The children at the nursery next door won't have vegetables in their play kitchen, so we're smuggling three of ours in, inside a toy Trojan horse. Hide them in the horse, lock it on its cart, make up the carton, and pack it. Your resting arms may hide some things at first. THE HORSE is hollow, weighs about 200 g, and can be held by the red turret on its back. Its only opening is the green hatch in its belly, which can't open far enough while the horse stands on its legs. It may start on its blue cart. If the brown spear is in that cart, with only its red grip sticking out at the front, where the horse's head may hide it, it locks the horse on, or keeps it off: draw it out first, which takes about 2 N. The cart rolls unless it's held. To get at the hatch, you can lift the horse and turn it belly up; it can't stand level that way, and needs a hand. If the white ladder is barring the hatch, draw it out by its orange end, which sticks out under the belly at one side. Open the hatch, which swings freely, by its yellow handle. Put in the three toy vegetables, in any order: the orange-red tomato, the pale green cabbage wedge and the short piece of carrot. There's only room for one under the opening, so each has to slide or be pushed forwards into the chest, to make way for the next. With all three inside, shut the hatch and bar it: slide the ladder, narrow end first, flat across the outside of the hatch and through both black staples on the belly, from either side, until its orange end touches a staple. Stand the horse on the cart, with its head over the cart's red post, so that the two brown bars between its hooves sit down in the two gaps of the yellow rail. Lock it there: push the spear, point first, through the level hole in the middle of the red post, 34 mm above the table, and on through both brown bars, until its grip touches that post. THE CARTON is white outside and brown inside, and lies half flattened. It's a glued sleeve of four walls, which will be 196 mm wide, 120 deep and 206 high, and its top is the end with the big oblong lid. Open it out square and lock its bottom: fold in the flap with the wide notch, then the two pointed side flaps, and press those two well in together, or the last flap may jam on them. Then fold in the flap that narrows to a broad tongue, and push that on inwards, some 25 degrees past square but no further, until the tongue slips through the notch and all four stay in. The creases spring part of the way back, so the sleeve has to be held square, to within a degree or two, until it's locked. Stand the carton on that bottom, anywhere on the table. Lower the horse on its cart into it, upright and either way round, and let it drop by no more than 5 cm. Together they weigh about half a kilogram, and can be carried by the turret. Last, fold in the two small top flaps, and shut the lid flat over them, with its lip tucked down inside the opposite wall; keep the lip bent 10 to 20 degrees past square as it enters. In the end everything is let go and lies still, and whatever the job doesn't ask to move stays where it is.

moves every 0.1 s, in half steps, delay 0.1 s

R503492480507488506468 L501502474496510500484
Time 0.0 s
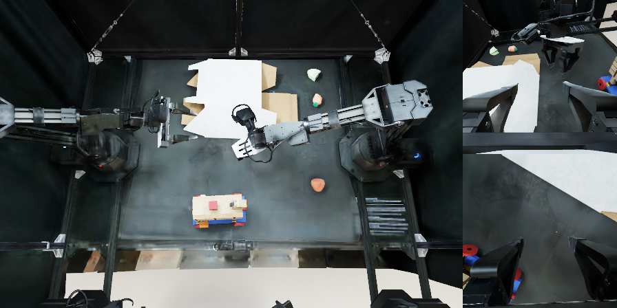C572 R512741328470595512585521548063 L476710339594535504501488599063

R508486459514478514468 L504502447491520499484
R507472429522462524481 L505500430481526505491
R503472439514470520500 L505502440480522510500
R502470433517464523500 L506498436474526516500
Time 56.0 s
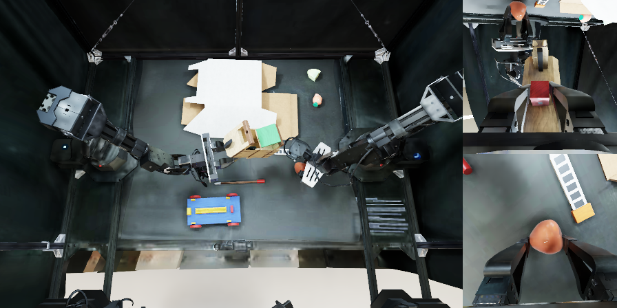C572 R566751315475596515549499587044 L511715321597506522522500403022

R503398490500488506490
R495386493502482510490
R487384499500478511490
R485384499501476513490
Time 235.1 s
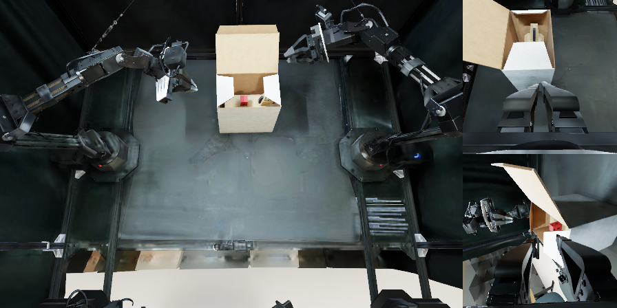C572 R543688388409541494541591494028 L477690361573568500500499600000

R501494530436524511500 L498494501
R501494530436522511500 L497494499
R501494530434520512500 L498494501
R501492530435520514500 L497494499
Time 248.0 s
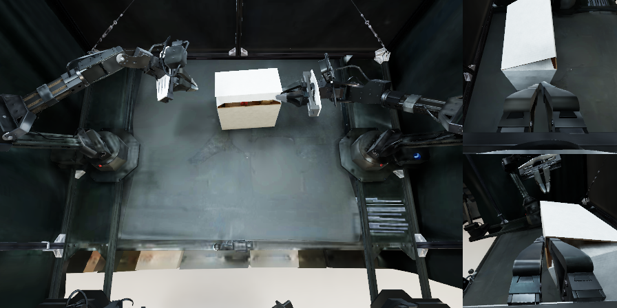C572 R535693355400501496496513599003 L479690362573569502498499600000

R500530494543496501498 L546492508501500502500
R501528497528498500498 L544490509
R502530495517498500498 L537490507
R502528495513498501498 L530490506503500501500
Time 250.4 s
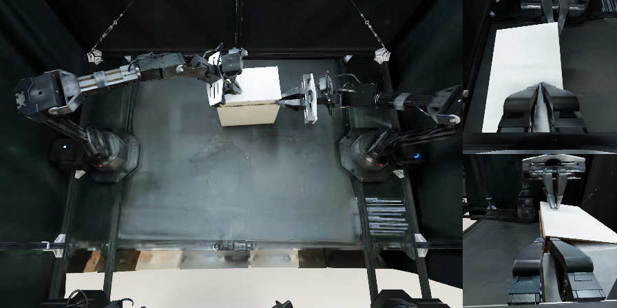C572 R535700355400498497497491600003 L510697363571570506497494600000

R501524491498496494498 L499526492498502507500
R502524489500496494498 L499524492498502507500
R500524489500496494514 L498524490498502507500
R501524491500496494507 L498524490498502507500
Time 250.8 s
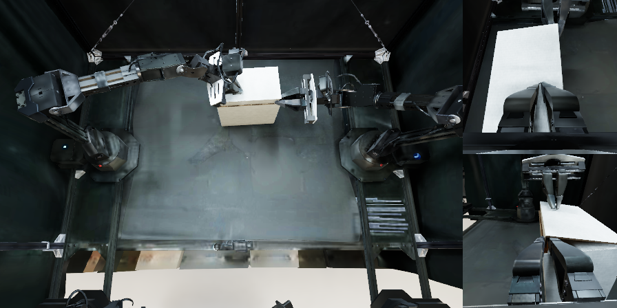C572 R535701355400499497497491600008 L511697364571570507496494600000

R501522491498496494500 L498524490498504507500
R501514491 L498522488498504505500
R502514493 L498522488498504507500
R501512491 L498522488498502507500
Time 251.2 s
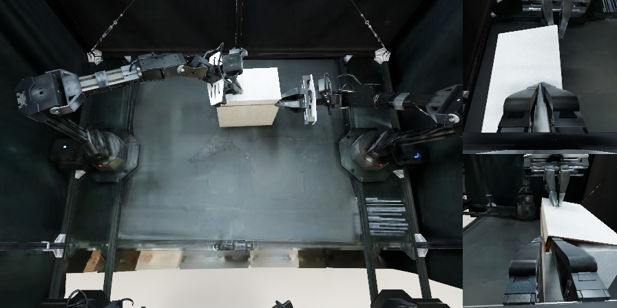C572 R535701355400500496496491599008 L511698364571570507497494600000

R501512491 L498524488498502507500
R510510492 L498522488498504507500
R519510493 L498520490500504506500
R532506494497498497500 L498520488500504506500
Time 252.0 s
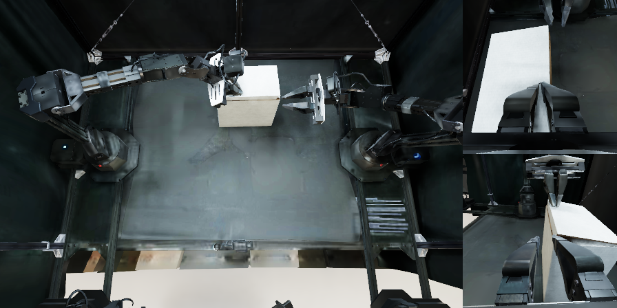C572 R545699355400501496496491600030 L511700363569572506497495600000

R558492495495498498500 L504520500495502504500
R552492495 L505518502495502504500
R543496494495498498500 L507512506
R530502495494498496500 L506508511
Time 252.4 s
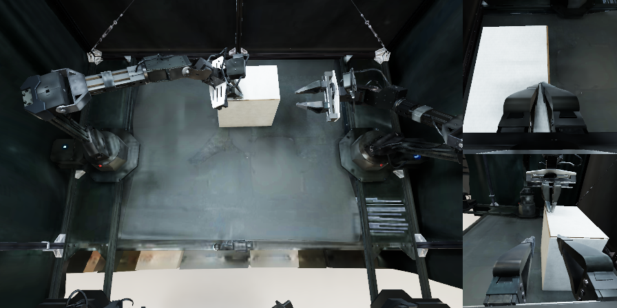C572 R553696356400501497497491600031 L512703363568573503498498600000

R522504496495498498500 L504510509499500503500
R511508494495498498500 L502510510
R505510496493498498500 L499512509
R502512495493498498500 L499512509
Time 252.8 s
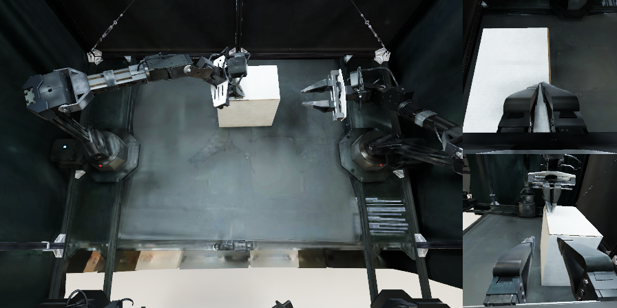C572 R555695356400501497497490599031 L512703363568573502498499600000

R500512496492498497500 L498512507
R501512497493498498500 L498510507
R501512497493498498500 L498510507
R501512497493498498500 L491498505
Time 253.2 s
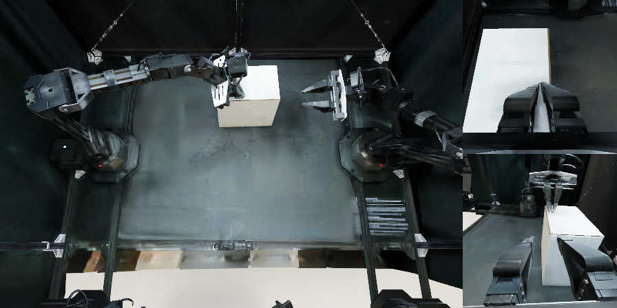C572 R555695355400501496496490599031 L512703363568573502498499600000

R502512499493500498500 L485486506
R501512497493500498500 L477464507
R500512500493500498500 L468446506
R501512497493500498500 L449434506502498495532
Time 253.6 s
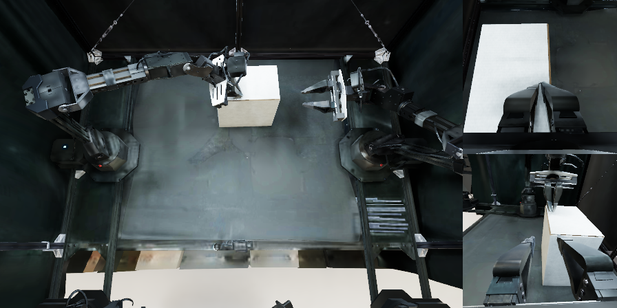C572 R555695355400501496496490599031 L508700363565576501499500600005

R499512498493498498500 L433432504503498490532
R501512497493498498500 L413452501501498491522
R502512499493500498500 L401470497501500491500
R500510500495500498500 L401478497500500489500
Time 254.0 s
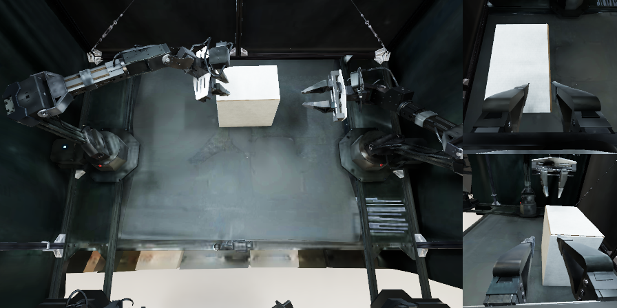C572 R555695355400501496496490599031 L494692363569572502498499600031

R499512498492498497500 L404482496500498489500
R501512497493498498500 L421488494499498492500
R499510498493498498500 L434490495500498494500
R499510498493500498500 L453496494
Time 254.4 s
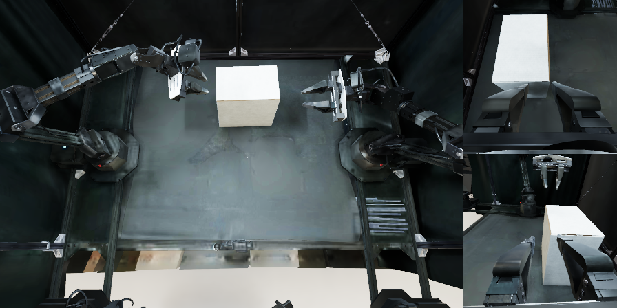C572 R555695355400502496496490599031 L481690363573569503497499600031

R500512500493500498500 L466498496499500498500
R500510500493500498500 L482502498
R501510497493498498500 L491502499
R501510497493498498500 L496502500
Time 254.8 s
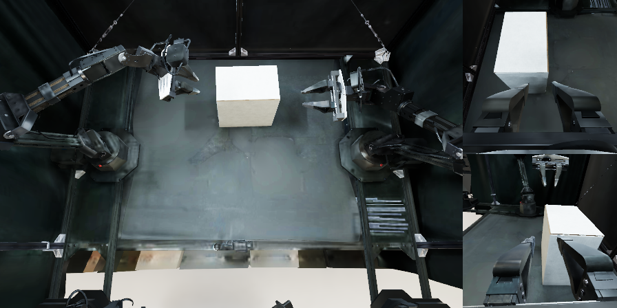C572 R555696355400502496496490599031 L478689362573568503497499600031

R499510498493498498500 L497502499
R500510500493500498500 L496504501
R499510498493500498500 L498504501
R500510500493500498500
R500510500493500498500
R499510498493498498500
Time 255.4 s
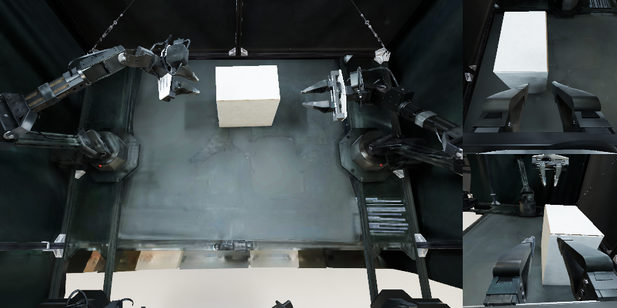C572 R555696355400502496496490599031 L478689362573568502498499600031

R501510497493498498500
R501510497493498498500
R499510498493498498500
R500510500493500498500
R500510500493500498500
R500510500493500498500
R499510498493498498500
R499510498493498498500
R499508498493498498500
R499510498493498498500
R501510497493498498500
R500508500494500500500
R499510498493498498500
R499510498493498498500
R500510500495500498500
R500510500495500498500
R500510500493500498500
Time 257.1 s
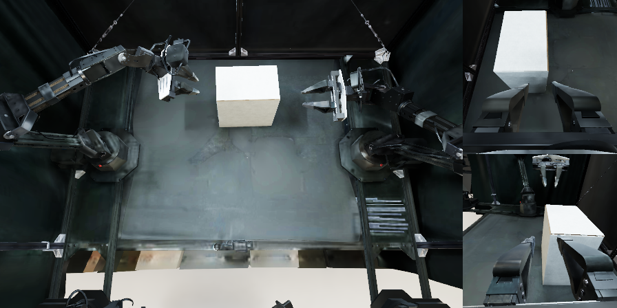C572 R555696355400502496496490599031 L478690362573568502497499600031

R499510498493498498500
R499508498494498500500
R500510500494498500500
R499510498493498498500
R500510500493500498500
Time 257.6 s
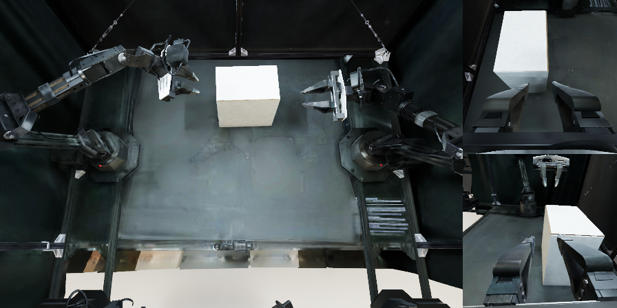C572 R555696355400502496496490599031 L478690362573568502497499600031

R500510500493500498500
R500510500495500498500
R500510500495500498500
R499510498493498498500
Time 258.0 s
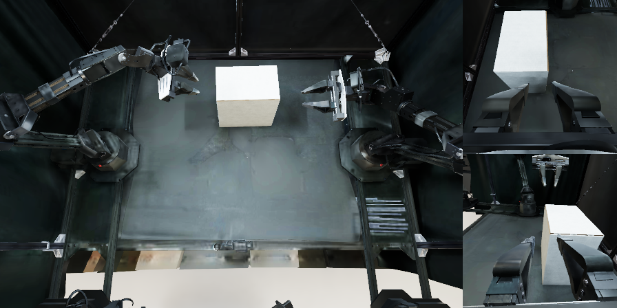C572 R555696355400502496496490599031 L478690362573568502497499600031

done
